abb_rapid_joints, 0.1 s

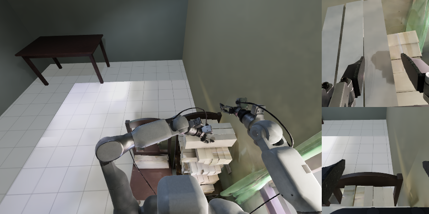R joints -36 -59 27 105 153 -35 7, 498 -350 889, 90 0 -44, 0 -100 -1, 100. L joints -76 -77 80 -92 -114 28 25, 387 -270 698, 8 -75 -66, -99 0 -12, 49. Camera -47 55 1485, 67 -1 -74, -4 -100 -2
T_ROB_R: MoveAbsJ [-36.3,-58.6,27.4,105.1,153.4,-34.5,6.9], vmax, fine, tool0;
T_ROB_R: g_MoveTo 100.4;
T_ROB_L: MoveAbsJ [-75.9,-77.4,79.8,-92.1,-114.0,28.4,24.5], vmax, fine, tool0;
T_ROB_L: g_MoveTo 48.6;

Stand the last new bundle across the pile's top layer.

T_ROB_L: MoveAbsJ [-77.8,-70.3,80.7,-94.3,-112.0,30.5,30.3], vmax, fine, tool0;
T_ROB_L: g_MoveTo 62.8;
